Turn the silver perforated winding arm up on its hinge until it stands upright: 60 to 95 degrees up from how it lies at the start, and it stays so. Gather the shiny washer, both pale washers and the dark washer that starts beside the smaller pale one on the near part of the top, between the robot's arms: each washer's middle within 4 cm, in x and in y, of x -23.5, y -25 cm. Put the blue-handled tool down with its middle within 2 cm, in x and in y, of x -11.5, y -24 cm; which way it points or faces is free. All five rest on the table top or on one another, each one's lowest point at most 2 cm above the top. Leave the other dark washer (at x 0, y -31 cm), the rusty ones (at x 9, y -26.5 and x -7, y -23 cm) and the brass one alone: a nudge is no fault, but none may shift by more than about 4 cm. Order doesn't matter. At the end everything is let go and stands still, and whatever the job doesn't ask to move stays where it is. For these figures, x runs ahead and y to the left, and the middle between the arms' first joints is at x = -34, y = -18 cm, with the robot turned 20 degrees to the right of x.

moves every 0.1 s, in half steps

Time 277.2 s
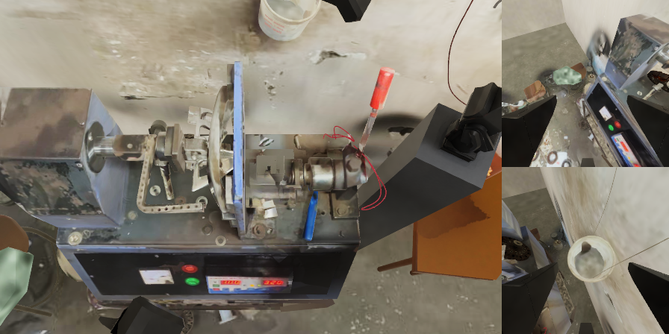C571 R531619370433565536548500588086 L455620235433565536548502588087

L504502506506498500460
L508506509513496500460
L518510523530492497465
L525514533544488495487
L535522547558488489507
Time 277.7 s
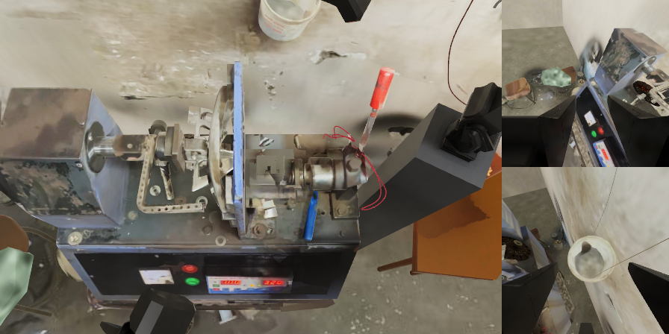C571 R531619370433565536548500588086 L459623240432557545542480589038

L539522550567490488500
L544524554571494483500
L542524551568494478500
L542524553567498473500
L541522555568502471500
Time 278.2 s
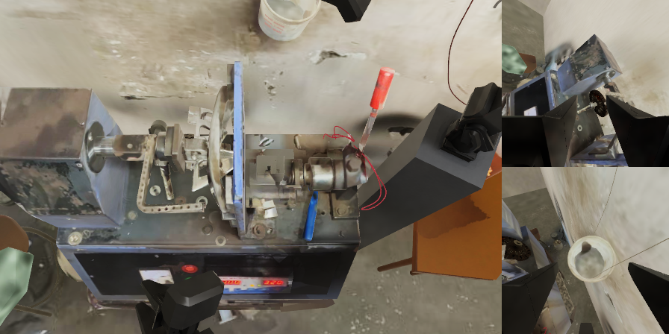C571 R531619370433565536548500588086 L470629254437535569528427563035

L538524558567506469500
L537522562563510466500
L528520564557512466500
L521518566551514466500
L503514564538510474500
